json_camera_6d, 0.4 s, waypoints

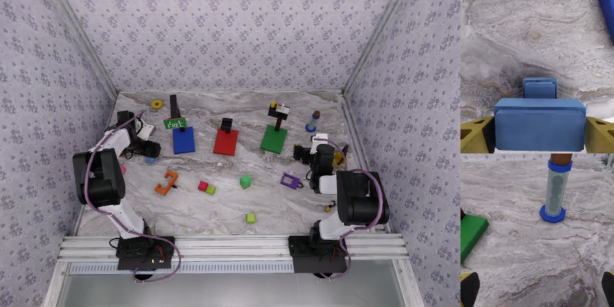R 334 -29 1041, 9 -54 83, 100 5 -8, 93. L -341 -11 1058, 11 20 97, 97 19 -15, 63. Camera 957, -1 -50 -86
{"right": {"position": [0.334, -0.029, 1.041], "rotation": [-0.002, -0.837, -0.547, 0.996, 0.048, -0.076], "gripper": 0.093}, "left": {"position": [-0.341, -0.011, 1.058], "rotation": [0.218, -0.960, 0.178, 0.970, 0.193, -0.146], "gripper": 0.063}}

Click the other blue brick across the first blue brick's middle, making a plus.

{"right": {"position": [0.334, -0.029, 1.041], "rotation": [-0.002, -0.837, -0.548, 0.996, 0.048, -0.076], "gripper": 0.093}, "left": {"position": [-0.340, -0.007, 1.062], "rotation": [0.216, -0.957, 0.192, 0.971, 0.189, -0.148], "gripper": 0.051}}
